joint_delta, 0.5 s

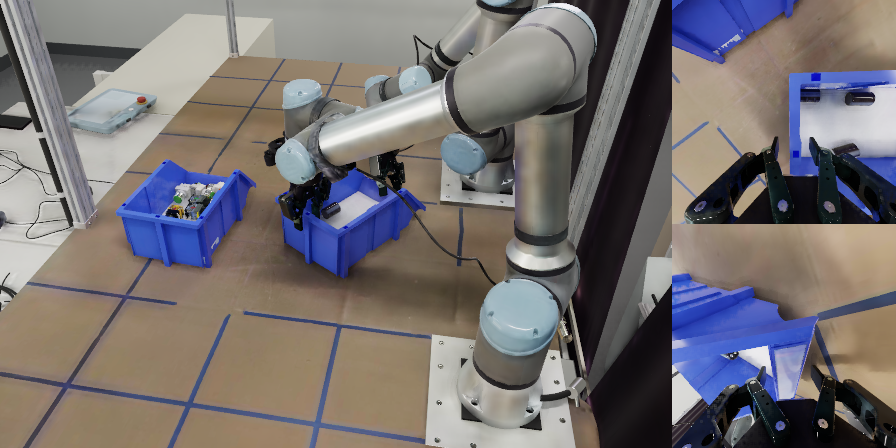R joints 63 -94 148 -108 -60 -14, 254 -199 41, -22 69 -69, -46 -70 -54, 74. L joints -113 -101 -111 -58 90 11, 421 52 122, 0 0 -100, -56 -83 0, 51. Camera 177 1078 901, 14 -79 -60, -98 -17 0

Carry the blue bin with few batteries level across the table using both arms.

R503505500494501503455 L501499497504500501451
